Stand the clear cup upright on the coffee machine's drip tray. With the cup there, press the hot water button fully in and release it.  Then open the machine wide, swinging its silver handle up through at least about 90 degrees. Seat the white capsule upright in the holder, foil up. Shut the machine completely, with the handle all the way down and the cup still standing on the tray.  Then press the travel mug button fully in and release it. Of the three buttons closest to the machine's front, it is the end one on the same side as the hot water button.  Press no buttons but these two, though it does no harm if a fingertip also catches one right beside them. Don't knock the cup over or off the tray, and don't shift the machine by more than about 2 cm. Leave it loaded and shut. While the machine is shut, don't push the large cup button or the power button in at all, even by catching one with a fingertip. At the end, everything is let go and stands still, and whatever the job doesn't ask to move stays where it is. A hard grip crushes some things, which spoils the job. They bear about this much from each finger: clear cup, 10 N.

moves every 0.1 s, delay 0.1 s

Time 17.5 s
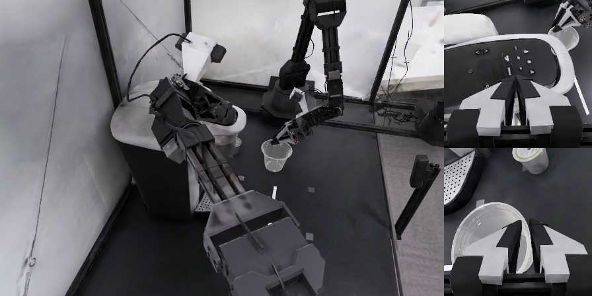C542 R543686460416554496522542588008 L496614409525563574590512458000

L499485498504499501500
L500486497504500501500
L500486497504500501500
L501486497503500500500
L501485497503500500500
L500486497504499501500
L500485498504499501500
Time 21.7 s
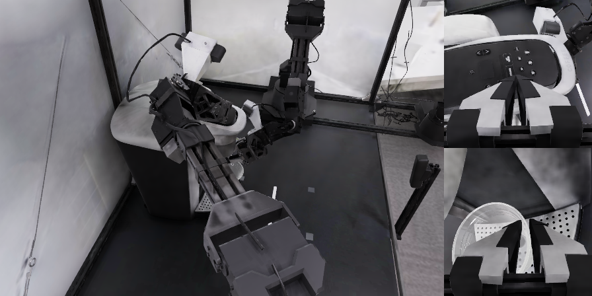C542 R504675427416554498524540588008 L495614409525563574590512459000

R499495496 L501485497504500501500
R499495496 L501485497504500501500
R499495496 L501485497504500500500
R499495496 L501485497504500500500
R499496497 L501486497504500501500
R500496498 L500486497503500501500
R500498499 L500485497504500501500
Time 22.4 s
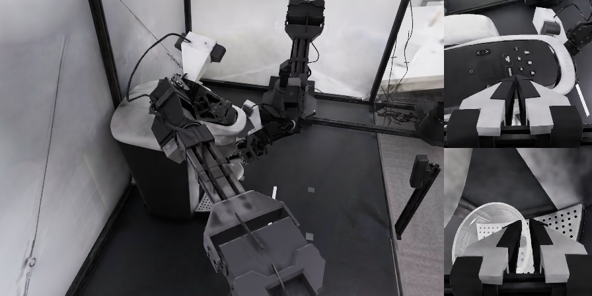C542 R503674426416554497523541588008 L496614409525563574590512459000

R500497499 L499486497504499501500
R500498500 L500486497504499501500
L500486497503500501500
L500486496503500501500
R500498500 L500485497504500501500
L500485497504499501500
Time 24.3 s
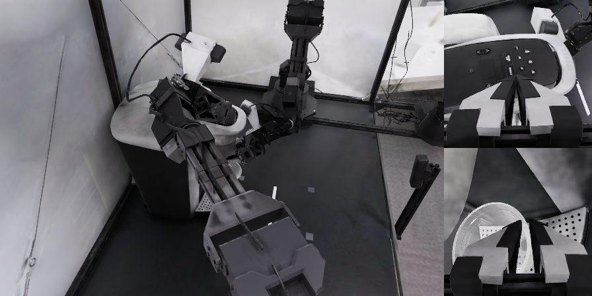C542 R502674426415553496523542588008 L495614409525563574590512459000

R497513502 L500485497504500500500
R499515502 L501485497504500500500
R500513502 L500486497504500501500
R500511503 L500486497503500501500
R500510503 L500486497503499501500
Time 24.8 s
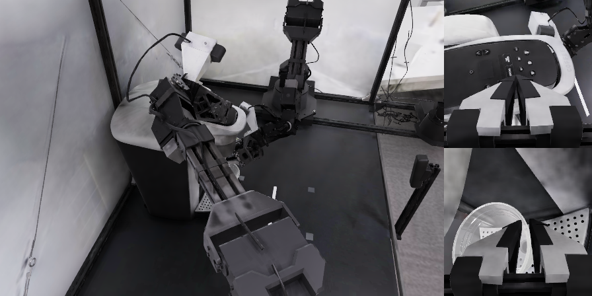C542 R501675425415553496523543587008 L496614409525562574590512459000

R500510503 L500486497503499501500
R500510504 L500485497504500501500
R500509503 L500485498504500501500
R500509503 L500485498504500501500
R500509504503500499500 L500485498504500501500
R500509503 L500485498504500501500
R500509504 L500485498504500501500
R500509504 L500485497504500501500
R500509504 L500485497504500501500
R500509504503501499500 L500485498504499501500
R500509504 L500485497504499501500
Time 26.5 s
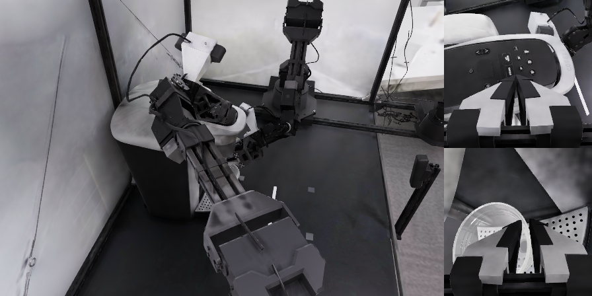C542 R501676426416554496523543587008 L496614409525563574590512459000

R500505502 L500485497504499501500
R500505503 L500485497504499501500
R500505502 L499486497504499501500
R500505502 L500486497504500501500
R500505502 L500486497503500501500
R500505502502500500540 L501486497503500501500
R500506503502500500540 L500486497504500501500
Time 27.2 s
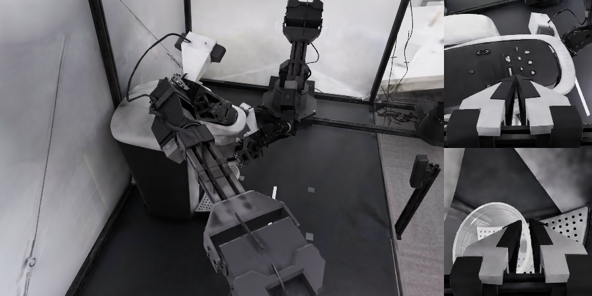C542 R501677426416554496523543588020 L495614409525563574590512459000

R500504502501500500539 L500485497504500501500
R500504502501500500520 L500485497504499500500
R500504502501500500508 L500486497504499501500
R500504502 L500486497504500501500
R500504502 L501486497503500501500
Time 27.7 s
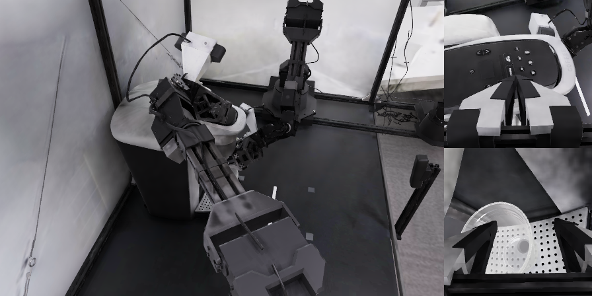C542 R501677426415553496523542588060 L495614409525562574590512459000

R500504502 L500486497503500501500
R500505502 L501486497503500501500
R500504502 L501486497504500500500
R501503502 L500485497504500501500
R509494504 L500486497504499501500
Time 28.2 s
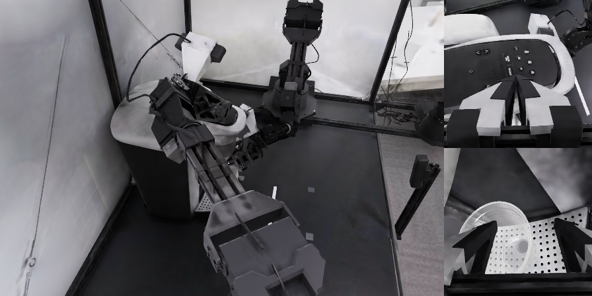C542 R501677426416553496523542588060 L496614409525563574590512459000

R517484505 L500486497503499501500
R530477503 L500486497503500501500
R540471499 L501486497503500501500
R543477509504497496500 L501485497504500501500
R542483521509496492500 L500485498504500501500
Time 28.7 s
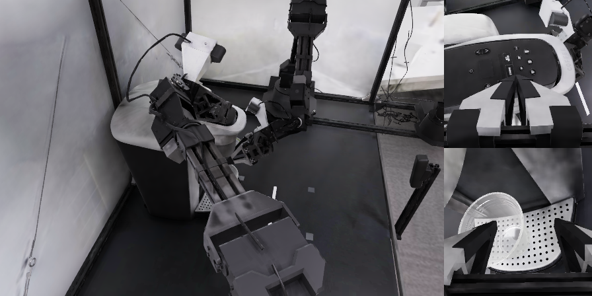C542 R512672429416555498523538589060 L496614409525563574590512459000

R523491540513494487500 L500485498504500501500
R506497554516491483500 L500485498504499500500
R499501562515489481500 L503487506504499500500
R498504565513489481500 L504488515505499501500
R505508563510487481500 L506489521505500501500
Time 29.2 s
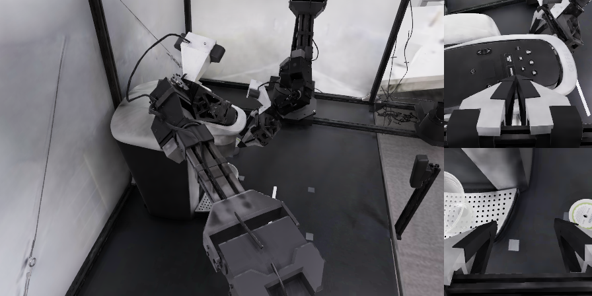C542 R517671449430571503516512598060 L495614410525563574591512460000

R511511561508485481500 L509489523506501501500
R511520545504489486500 L509488523506500501500
R509528528501493491500 L508487523506500501500
R507522511500496496500 L506484514505500501500
R504511504500498498500 L504483505505500501500
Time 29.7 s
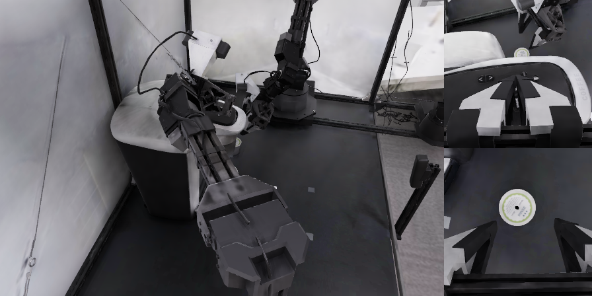C542 R520678470445584500500500600060 L498617420525561575591513460000

R501504501 L502482500505500501500
R501503500 L501482499504500501500
R501503500 L502483498504500501500
R501503500 L501481498504500501500
R501503500 L502482498504500501500
R501503501 L502482498504500501500
R501502501 L502482498504500501500
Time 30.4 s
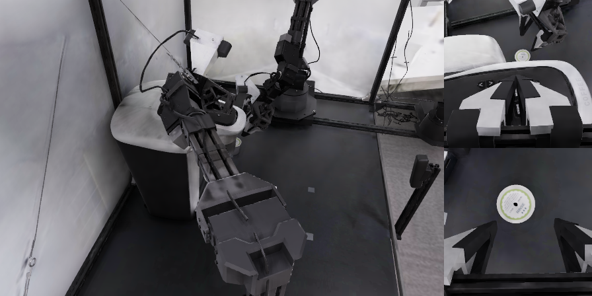C542 R520680470446584499499500600060 L498617421524561575590514460000

L502482498504500501500
L502482498504500501500
L503482499505500500500
L503482499505500501500
L502482498504500501500
L502483498504500501500
L503482498504500501500
L502482498504500501500
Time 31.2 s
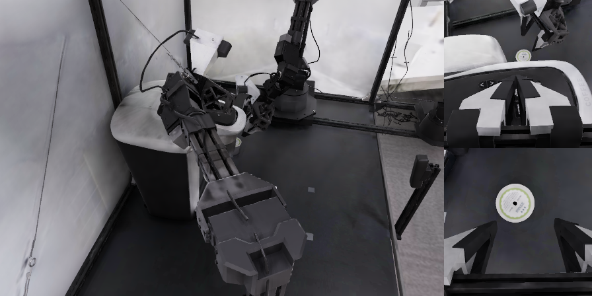C542 R520680471446584500499500600060 L498617421524561575591514460000

L503482498504500500500
L502482498504500500500
L502482498504500500500
L502482498504500501500
L503482498505500501500
L502481498505500501500
L502481498505501500500
L503482498504501500500
L503483497504500501500
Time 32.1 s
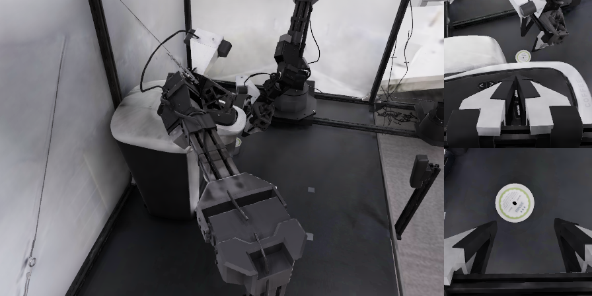C542 R521680471446584500499500600060 L498617421524561576591513460000

L503483498504500501500
L501482498504500501500
L502483497504500501500
L502482497504500501500
L502485498504500501500
L502488498504500500500
L502490498504501500500
L504493497504501500500
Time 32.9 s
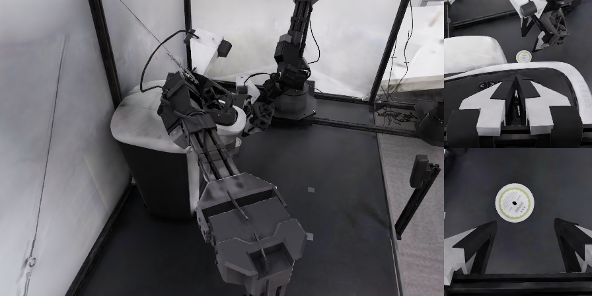C542 R521680471446584500499500600060 L498617422524560576591514460000

L503496497503500501500
L502496497503500501500
L502495497504500500500
L503494497504500500500
L502494497504500500500
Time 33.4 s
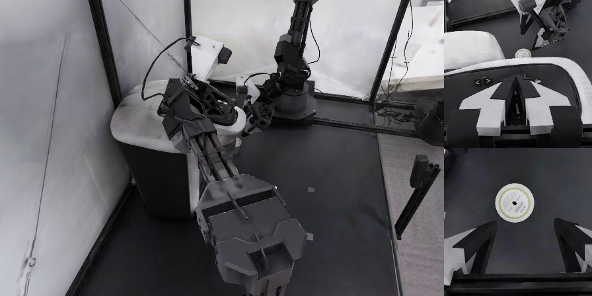C542 R521680471446584500499500600060 L498621422524560576591514460000

L503494496503501501500
L502497496
L502500496
L500500500500500500500
L500500500
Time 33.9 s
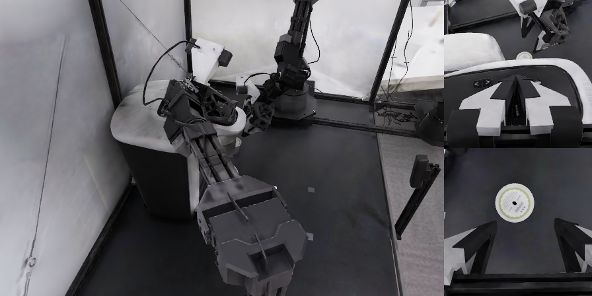C542 R521680471446584500499500600060 L498621422524558578591515460000

L500499499
L501496498
L500497498
R494508495 L501485497505502500500
R488518491 L502471496509503499500
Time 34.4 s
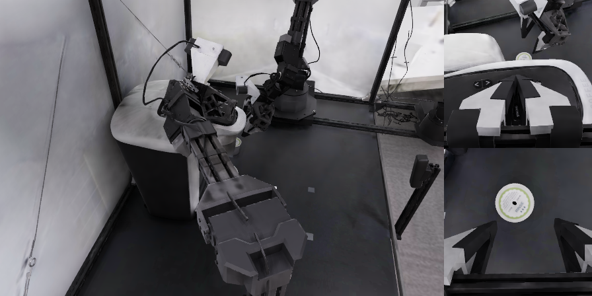C542 R520681471446584500499499600060 L499621422525558578591514460000

R486521490 L507472483513504495500
R486518492 L511473468517504492500
R489512493 L511474465516502492500
R491509494 L512478464516500492500
R492507496 L516484462517499492500
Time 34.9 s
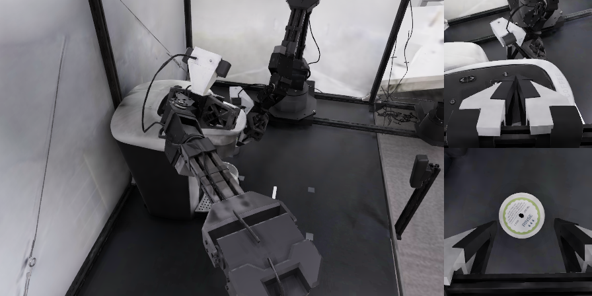C542 R516688468447585500498499600060 L502618414534544583589513456000

R493507497 L516487461516498492500
R493507497 L515494462515496491500
R493507498 L515499462516495491500
R493507498 L513501465514495492500
R494503498 L511511477510494491500
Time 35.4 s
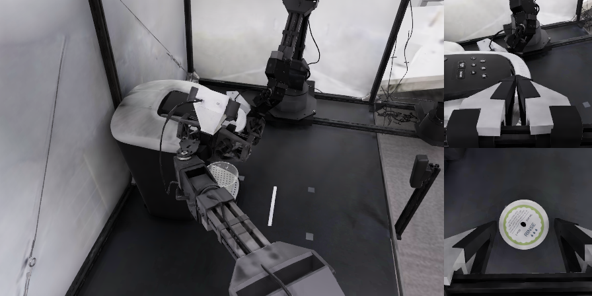C542 R514692468447585500498499600060 L510620398535521591592511462000

R496501498 L508522488507493490500
R498499497 L507524494505494491500
R498499497 L508525502504495492500
R498498497 L506526509502494494500
R498499498 L506522510501495495500
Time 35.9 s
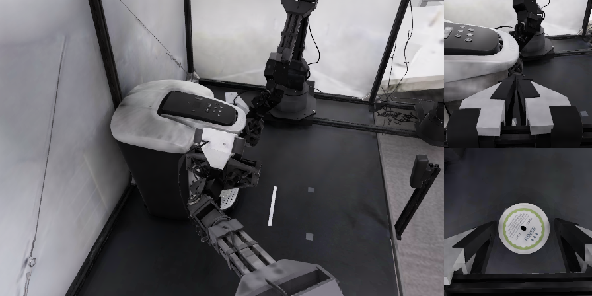C542 R513693468447584500498499600060 L512631396528513595596505471000

R498499498 L505512514502497496500
R498499498 L503503517503498498500
R498499498 L503497518503499499500
R499499498 L502491515504499499500
R498499499 L502488513505500500500
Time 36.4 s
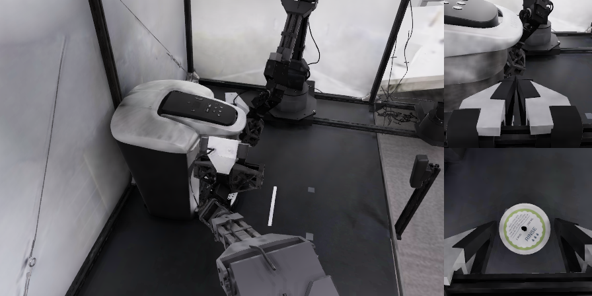C542 R513693467446584500498499600060 L514640403525515596597500475000

L501487511505500501500
L502485511505500501500
L503485511504500500500
L503485510504501500500
L502486510504501500500
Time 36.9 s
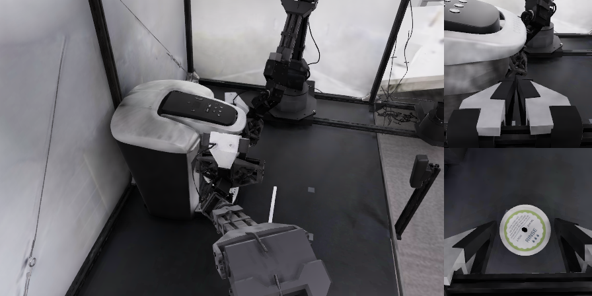C542 R513693467446584500498499600060 L514640407524514596597500476000

L501486508504500501500
L501486506505500501500
L501485503505500501500
L501485502505501500500
L501485502505501500500
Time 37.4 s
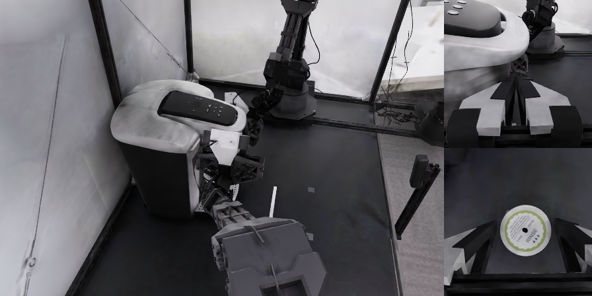C542 R513693467446584500499499600060 L515640409524515596597500476000

L502484502505501500500
L501484502504500500500
L501485501504500500500
L501484501505501500500
L501484501505501501500
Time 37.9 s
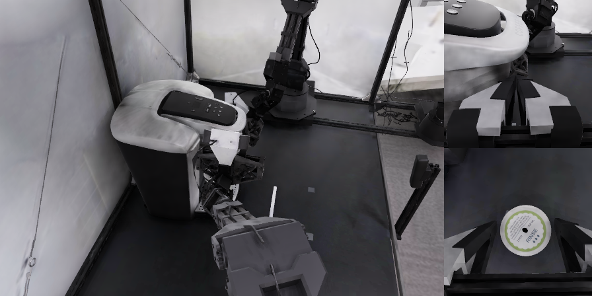C542 R513693467446584500499499600060 L515640409524515596597500476000

L501484501505501501500
L501485501505500500500
L500484502505500500500
L501484501505501500500
L501485501504501501500
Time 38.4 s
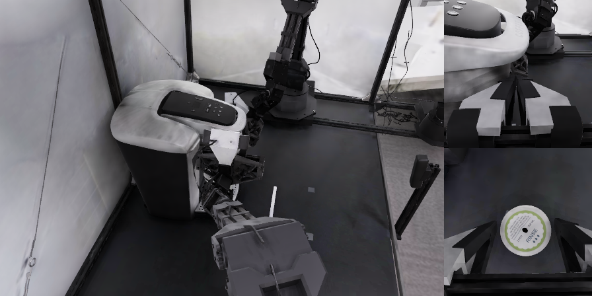C542 R513693467446584500499499600060 L515640409524514596597500476000

L501485501504501501500
L500485501505500500500
L500484501505500500500
L501485501505500500500
L501485501505501500500
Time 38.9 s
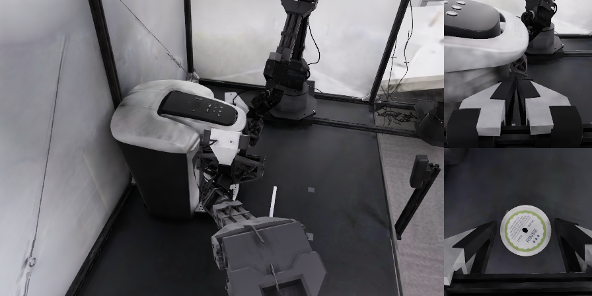C542 R513693467446584500499499600060 L515640409524514596597500476000

L501485501505501501500
L501486501504501501500
L501485501504500501500
L500485501504500500500
L500485501505500500500
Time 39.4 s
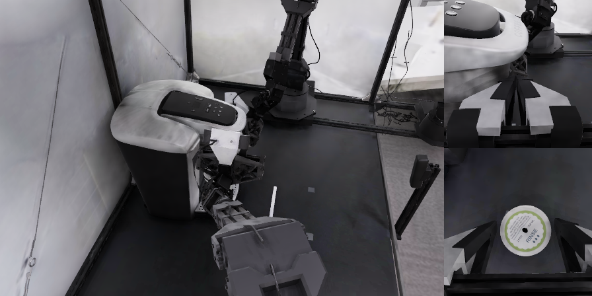C542 R513693467446584500499499600060 L515640409524515596597500476000

L501485501505501500500
L501484501505501501500
L501486501504501501500
L500485501504500500500
L500485501504500500500
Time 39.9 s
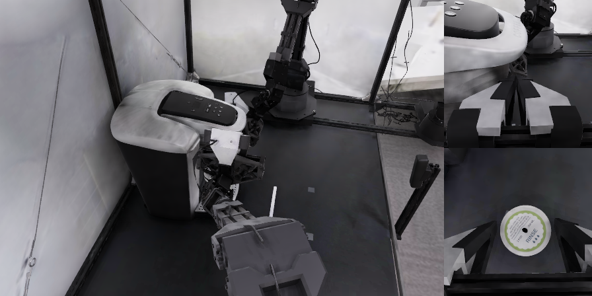C542 R513693467446584500499499600060 L515640409524515596597501475000

L500484501505500500500
L500485501505500500500
L500484501505500500500
L500484501505500501500
L501485500505501501500
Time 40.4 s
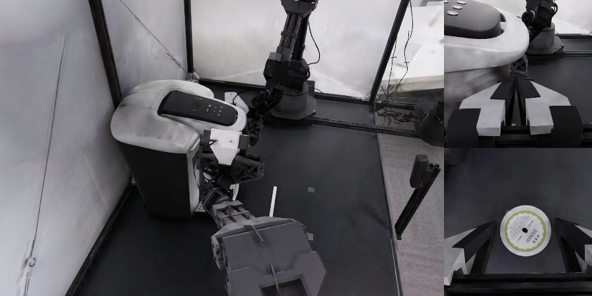C542 R513693467446584500499499600060 L515640409524514596597500476000

R501500499500500500493 L502476500505501501500
R500500500500500500493 L503468500505501500500
R500500500500500500486 L502459501506500500500
R500500500500500500486 L503455500506501501500
R501500500500499500486 L501452500506501502500
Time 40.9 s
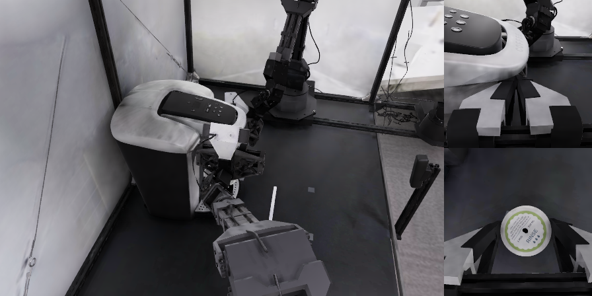C542 R513692467446584500499500600049 L515635410524515596597499476000

R501501500500499500493 L499450500506501502500
R501501500500500500493 L494446501506501502500
R501500501500500500493 L490438502508501503500
R501485501 L483437503508500503500
R501470501 L478439503508499504500
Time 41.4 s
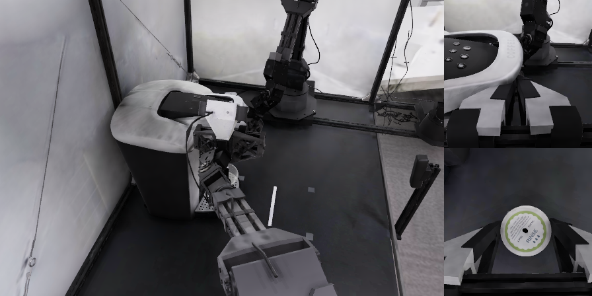C542 R513692467446584500499499600049 L514624411526516595597497474000

R502460496500497504490 L474444503508499504500
R504458492500493508490 L474449502507500503500
R507464490500491508490 L474457501506499503500
R510466483501489509490 L471464502506498502500
R512467479502487510490 L471467503505499502500
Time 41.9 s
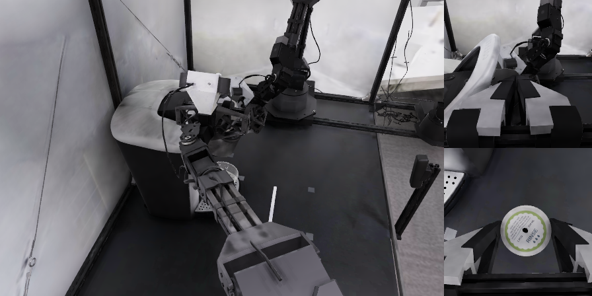C542 R514676465439579496491498600049 L504610413526514596597499474000

R513471478503487509490 L473470503505499502500
R515473475504487509490 L472473503504499502500
R516474472505487509490 L471475503504499501500
R516475472504487509490 L472478503504499501500
R516476472504488509490 L473480502504499502500
